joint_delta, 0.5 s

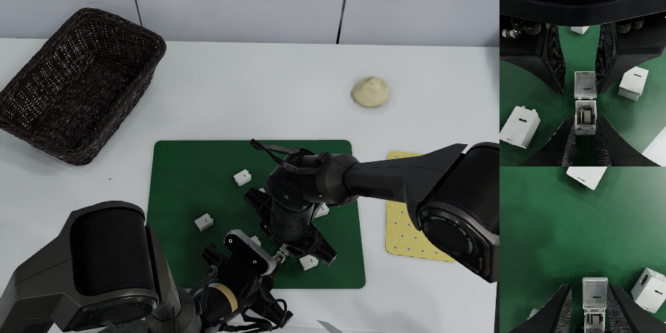R joints 49 114 -62 -4 41 93, 228 -52 24, 2 1 -100, -66 -75 -2, 27. L joints -76 124 -31 -36 -54 6, 191 -26 17, 61 -53 -58, -67 -75 -2, 15. Camera -120 -2 866, 50 1 -86, 1 -100 -1

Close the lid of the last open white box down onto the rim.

R495490512489499492488 L500500500499500500497
